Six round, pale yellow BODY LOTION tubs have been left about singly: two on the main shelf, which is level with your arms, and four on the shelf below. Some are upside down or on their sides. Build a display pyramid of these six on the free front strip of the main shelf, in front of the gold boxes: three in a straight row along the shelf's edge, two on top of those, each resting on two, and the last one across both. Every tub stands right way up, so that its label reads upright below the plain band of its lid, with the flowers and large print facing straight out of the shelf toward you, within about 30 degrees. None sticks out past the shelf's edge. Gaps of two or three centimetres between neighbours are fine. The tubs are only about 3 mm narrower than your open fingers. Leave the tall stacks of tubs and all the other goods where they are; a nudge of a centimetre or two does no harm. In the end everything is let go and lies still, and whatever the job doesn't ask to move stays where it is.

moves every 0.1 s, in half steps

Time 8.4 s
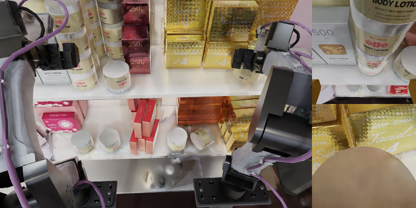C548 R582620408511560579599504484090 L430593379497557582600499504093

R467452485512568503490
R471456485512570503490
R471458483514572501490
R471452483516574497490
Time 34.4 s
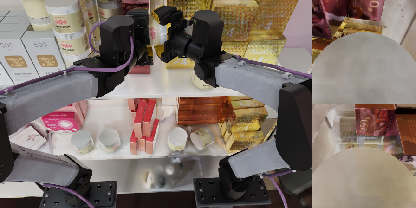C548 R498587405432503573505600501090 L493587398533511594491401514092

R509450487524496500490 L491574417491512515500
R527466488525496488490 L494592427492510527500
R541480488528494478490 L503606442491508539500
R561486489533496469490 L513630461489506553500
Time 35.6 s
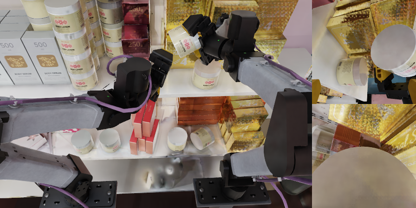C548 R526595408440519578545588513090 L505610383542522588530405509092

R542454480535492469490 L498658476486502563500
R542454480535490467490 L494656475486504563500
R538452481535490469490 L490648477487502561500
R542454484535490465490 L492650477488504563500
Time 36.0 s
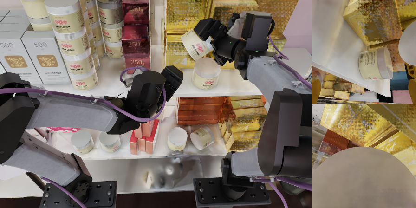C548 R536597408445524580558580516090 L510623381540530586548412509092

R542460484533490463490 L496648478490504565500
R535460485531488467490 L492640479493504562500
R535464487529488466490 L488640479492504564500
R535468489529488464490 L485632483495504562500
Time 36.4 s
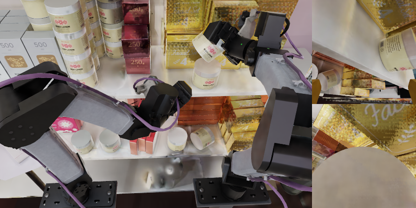C548 R545598407449528581569569520090 L515637380537538584564423506092

R533470491527488466490 L485626483495502560500
R533474495525488466490 L483626482495504560500
R533478495523488468490 L483620484497504560500
R528478496521488470490 L481614486497504558500
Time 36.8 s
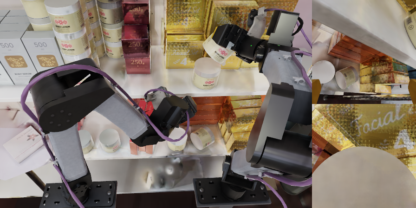C548 R553598407454531583579557523090 L518651380533545583577437504092

R528480496521488468490 L475620484497504560500
R528480496521486468490 L471622483497504562500
R526480496521486470490 L469622483497504560500
R528484498519486470490 L465626483499504562500
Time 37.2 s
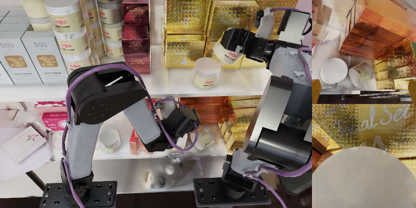C548 R561600407459535584586544524090 L521664380528550582587451500092

R526486498519486468490 L461626483499506562500
R524486498519486468490 L459622482499506562500
R522490498517488467490 L456622480498506564500
R522494498515488467490 L456622480500506564500
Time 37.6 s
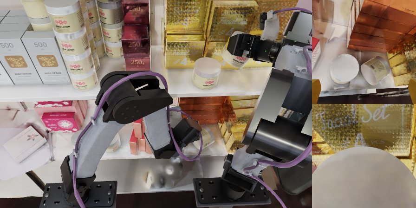C548 R567603406463539584591531526090 L524678380523553582594467495092

R522498498513488469490 L452624480500506564500
R522506498511488469490 L446628479500508566500
R518514498509488469490 L442626479500508566500
R514520495507488468490 L442622479500508564500
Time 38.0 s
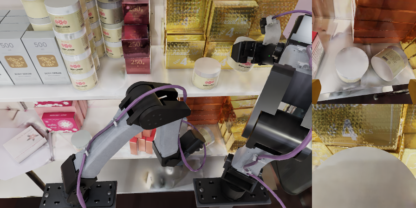C548 R571607406466543583594518529090 L526693380518554582598483490092

R508522497507486468490 L442622479501508562500
R504526496507484468490 L440622479501508562500
R498530496506484472490 L438618478499508560500
R497530506508486475490 L436612478499506556500
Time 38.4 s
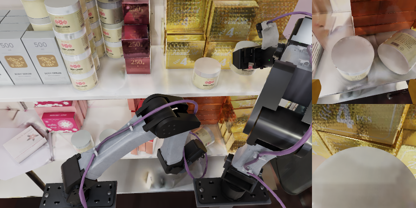C548 R573611406468547582594504534090 L527707380515554583599497484092

R497532514512488477490 L435608480497504554500
R494538526512490483490 L439588487498500544500
R495538534515492489490 L438572493497498538500
R488536527513492493490 L438554495497494532500
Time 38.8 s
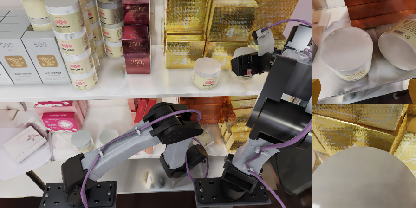C548 R575619408470550581593499536090 L530715382515553583598502482092

R484530519512492497490 L438546499497492530500
R483522511510492497490 L432548496495492532500
R483514509508492499490 L424550491495492534500
R482512504506492501490 L419552489493492536500
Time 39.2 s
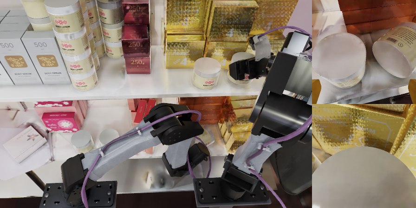C548 R575624408469551581593499536090 L532715384516551585598499482092

R482512502506492501490 L419552485493492536500
R480516500504492500490 L421552485493492536500
R480518500504494500490 L421552485493492536500
R480518498504494500490 L419552485493492536500
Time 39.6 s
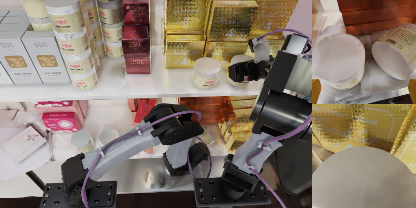C548 R575626408469552580593501536090 L533715384516550585598498483092

R482514500504494500490 L417552485493492536500
R482506502506492501490 L417552485493492536500
R484500505506492501490 L417552483493492536500
R482498504508492501490 L417552483491494535500
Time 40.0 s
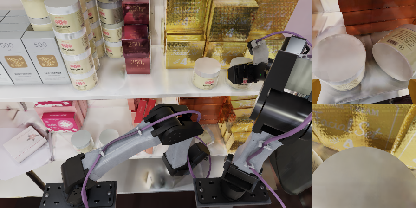C548 R574628408469553579594502535090 L533715385516550585599498483092

R482496504508492501490 L417550481491494537500
R482496504508492499490 L417550481491494537500
R484496503508492501490 L422548479491494535500
R486496501506494501490 L433542480491496531500
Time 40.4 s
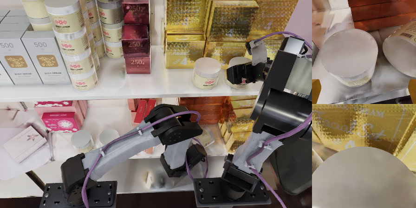C548 R573628408469552579593500537090 L527718384510552585599505485092

R490496499504496502490 L453530484492498523500
R492494499 L475518490495500516500
R494494497 L488508495495500510500
R496494498 L494504497
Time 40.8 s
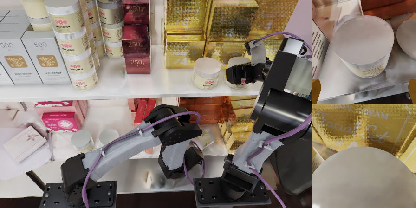C548 R573628408467551579592501538090 L523721383505555584598513486092

R498496498
hold
L504496500
L506496501
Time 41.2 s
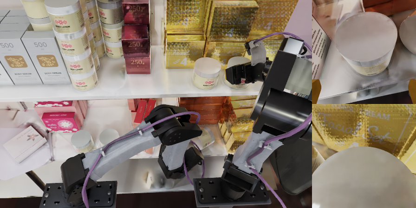C548 R572628408466551579592501538090 L522721382504555583598514486092

L506496501
L506496501
L506496501
L506496501
L506496503
L506496501
L506496501
L504496500
L504496502
L504496500
L504496502
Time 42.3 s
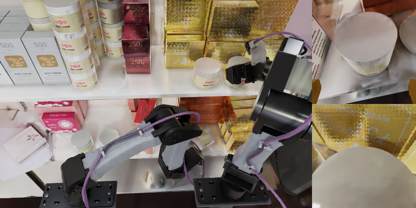C548 R572627408467550580592500538090 L522721382504555583598514486092

R500502500500500500514 L509504517503496494500
L513514531505494492500
L516520548505490488500
R502510498 L510530551505488490500
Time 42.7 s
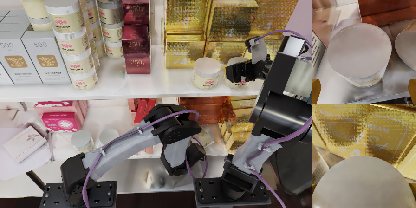C548 R572625409466548581592498540092 L525721388505553585599509489092

R506516497488506505500 L496538542503490494500
R508514495485512509500 L493538534502492496500
R511504489485516513500 L494534528502492496500
R513490487487520513500 L498530526502494496500
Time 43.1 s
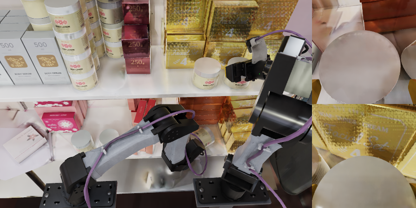C548 R572625408466548581593501538092 L526724394502551586600506494092

R514478475493522513500 L498524528502494496500
R515470467497524512500 L498522528503494494500
R515484471495518510500 L498520520
R515500471493516507500 L499520516500496496500
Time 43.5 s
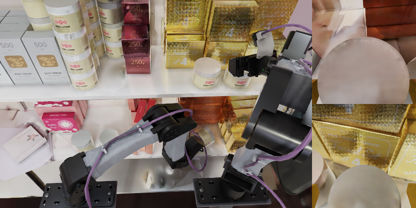C548 R573616405471542586595501532092 L526724398500549587600504497092

R512512475491514507500 L499520514
R512510473493514505500 L499520514500498496500
R510506477495512506500 L499520512
R512506483496510504500 L497520510
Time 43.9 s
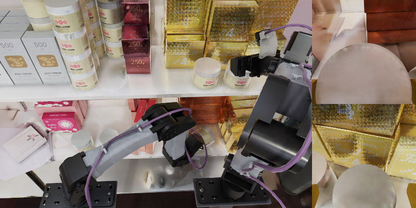C548 R573613403474540588596500529092 L526724401499548587600503499092

R511510487496508504500 L497522508500498498500
R509508491496506502500 L497522508
R509506491498506502500 L497522508500498498500
R509502491500506502500 L497520508
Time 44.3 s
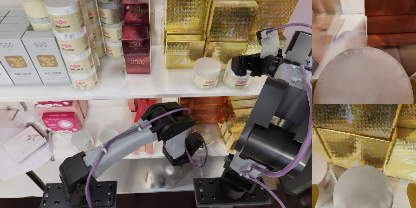C548 R574611402475539589596499528092 L526723402499548588600502500092

R509506491498506502500 L495520506
R508510495498504502500 L496520504
R506514497496504504500 L496522502
R508516497496504504500 L496522500
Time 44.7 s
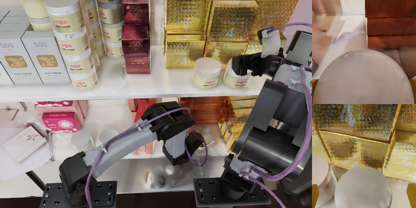C548 R574610401475537589596498528092 L526723403499547588600501501092

R508516497494506503500 L496522500
R508516497494506503500 L496520498
R508516499494504503500 L498512498
R508514499496504502500 L500506498
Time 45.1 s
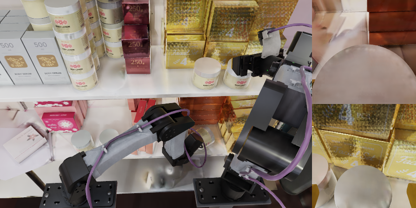C548 R574611401475538589596499527092 L525726403498548588600502501092

R506512499496504502500
R502512500
R504506500
R504506502
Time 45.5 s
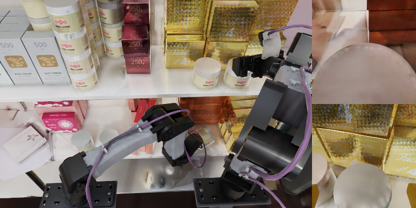C548 R574611401476538589597500526092 L525726403499548588600502501092

R502506502
R502504500
R502504500
R500504500
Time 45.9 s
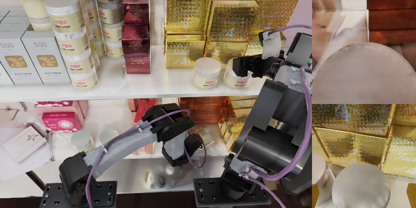C548 R575612401477539589597500525092 L525726402499548588600501501092

hold
hold
hold
hold
L502498502500500498480
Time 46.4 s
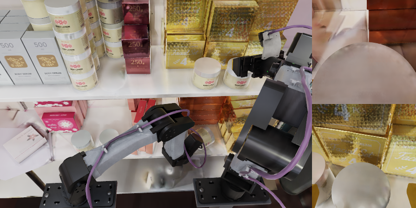C548 R575612401477539589597500525092 L525726402499548588600501500091

L502498502500500498480
L500498502500500498484
L500498502500500498484
L500498500500500498484
R498500500 L502470502504496496490
L504440504508492495490
R496494496 L502412496508492497490
